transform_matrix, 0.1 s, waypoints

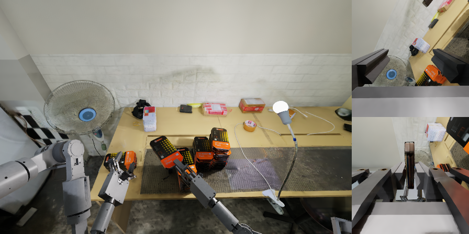R 490 -7 298, 78 63 0, 0 0 -100, 15. L 532 237 284, 99 -3 -14, -13 -55 -82, 74. Base. Camera 103 0 919, 76 0 -65, 0 -100 0
right matrix: 0.629 0.002 0.777 0.490 -0.777 0.000 0.629 -0.007 0.002 -1.000 0.002 0.298; gripper: 0.015
left matrix: 0.053 -0.133 0.990 0.532 -0.832 -0.553 -0.030 0.237 0.552 -0.822 -0.140 0.284; gripper: 0.074
base: 0.000 0.000 0.000

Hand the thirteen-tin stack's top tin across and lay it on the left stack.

right matrix: 0.630 0.001 0.776 0.490 -0.776 0.000 0.630 -0.007 0.001 -1.000 0.000 0.299; gripper: 0.000
left matrix: -0.057 -0.161 0.985 0.528 -0.841 -0.525 -0.134 0.229 0.538 -0.836 -0.105 0.280
